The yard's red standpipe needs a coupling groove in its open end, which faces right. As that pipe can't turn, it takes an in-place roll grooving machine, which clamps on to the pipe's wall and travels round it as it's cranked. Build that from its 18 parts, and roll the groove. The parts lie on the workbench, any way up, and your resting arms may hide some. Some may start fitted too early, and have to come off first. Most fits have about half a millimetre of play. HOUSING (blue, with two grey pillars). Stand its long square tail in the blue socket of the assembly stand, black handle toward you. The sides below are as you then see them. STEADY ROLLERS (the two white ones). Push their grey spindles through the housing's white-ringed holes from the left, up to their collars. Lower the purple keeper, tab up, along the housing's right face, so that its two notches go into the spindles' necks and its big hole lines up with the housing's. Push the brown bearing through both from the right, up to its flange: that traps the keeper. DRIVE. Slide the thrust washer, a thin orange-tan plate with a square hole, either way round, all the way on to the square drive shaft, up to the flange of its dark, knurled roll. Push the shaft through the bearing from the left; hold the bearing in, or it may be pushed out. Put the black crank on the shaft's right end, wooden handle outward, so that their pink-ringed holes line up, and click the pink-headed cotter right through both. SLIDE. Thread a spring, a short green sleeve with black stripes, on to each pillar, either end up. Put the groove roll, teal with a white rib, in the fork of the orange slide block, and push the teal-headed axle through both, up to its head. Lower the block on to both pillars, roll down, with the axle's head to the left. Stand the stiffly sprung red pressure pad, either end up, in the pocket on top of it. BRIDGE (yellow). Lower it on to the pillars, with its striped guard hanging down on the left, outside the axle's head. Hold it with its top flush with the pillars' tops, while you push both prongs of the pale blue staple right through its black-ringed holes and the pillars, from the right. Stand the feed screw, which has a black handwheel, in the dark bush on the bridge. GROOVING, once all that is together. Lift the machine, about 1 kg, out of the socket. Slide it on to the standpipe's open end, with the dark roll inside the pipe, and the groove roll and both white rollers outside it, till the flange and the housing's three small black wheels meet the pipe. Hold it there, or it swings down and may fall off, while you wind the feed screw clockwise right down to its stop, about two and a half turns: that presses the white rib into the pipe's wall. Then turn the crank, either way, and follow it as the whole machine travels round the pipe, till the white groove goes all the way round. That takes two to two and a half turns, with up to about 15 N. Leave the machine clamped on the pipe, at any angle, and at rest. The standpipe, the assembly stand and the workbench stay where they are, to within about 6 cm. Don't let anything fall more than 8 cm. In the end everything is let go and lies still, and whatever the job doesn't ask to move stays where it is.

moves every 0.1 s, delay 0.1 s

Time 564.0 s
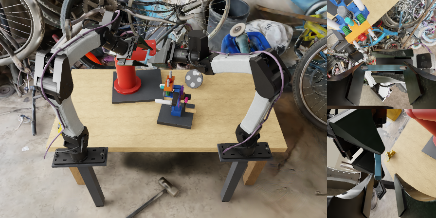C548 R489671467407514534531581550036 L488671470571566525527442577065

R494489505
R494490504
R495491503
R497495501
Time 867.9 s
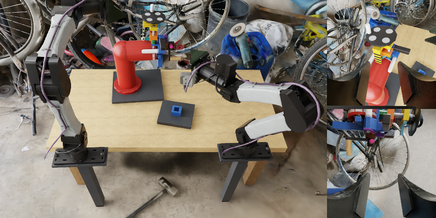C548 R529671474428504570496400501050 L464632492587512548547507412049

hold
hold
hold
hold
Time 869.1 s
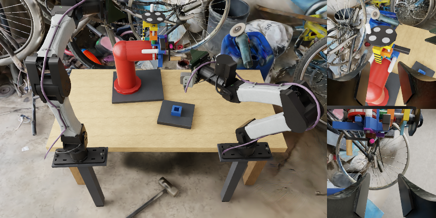C548 R529672474428504570496400501050 L464632492587512548547507412049

done
